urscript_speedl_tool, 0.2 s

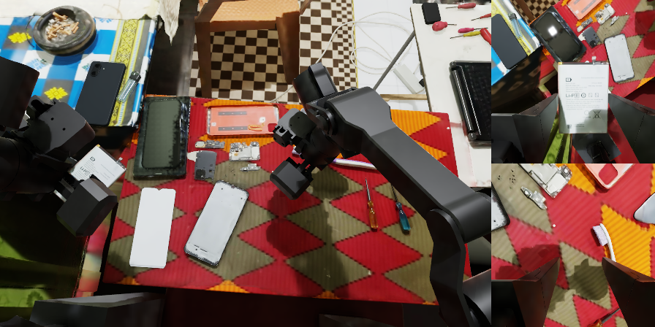R 119 627 227, -10 99 6, 69 3 73, 53. L -233 458 146, 16 96 22, 77 1 -63, 59. Camera 677, 0 94 34, 100 0 0

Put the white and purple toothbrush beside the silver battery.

speedl(in_tool([-0.043, 0.081, 0.006, 0.14, 0.08, -0.60]), a=5) # right
rq_move(95) # right
speedl(in_tool([0.000, 0.000, 0.000, 0.00, 0.00, 0.00]), a=5) # left
rq_move(108) # left
